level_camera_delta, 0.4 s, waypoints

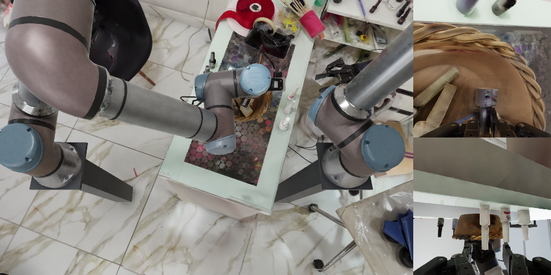R 396 814 477, -96 22 -17, 17 -1 -99, 45. L 167 861 476, 14 91 40, 45 -41 79, 16. Camera 897, 1 95 33, 100 -1 0

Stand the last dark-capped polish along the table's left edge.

R501500501500500500499 L467399490499495481484
